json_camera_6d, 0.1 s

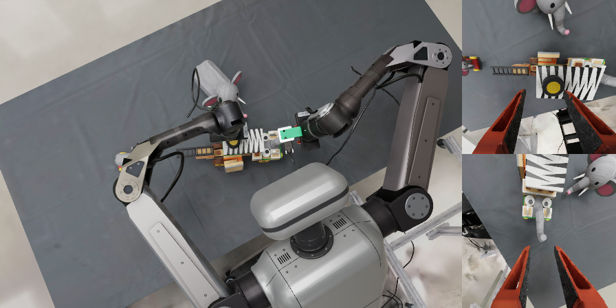R 206 -59 1051, -18 8 98, -18 -98 5, 36. L -10 -47 1066, -2 15 99, 100 -9 4, 57. Camera 1281, 0 -21 -98
{"right": {"position": [0.206, -0.059, 1.051], "rotation": [-0.967, 0.167, -0.195, -0.179, -0.983, 0.048], "gripper": 0.036}, "left": {"position": [-0.010, -0.047, 1.066], "rotation": [-0.095, -0.984, 0.149, 0.995, -0.091, 0.037], "gripper": 0.057}}

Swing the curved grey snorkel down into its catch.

{"right": {"position": [0.194, -0.060, 1.057], "rotation": [-0.968, 0.141, -0.206, -0.161, -0.984, 0.081], "gripper": 0.036}, "left": {"position": [-0.022, -0.043, 1.063], "rotation": [-0.113, -0.982, 0.151, 0.994, -0.109, 0.029], "gripper": 0.058}}
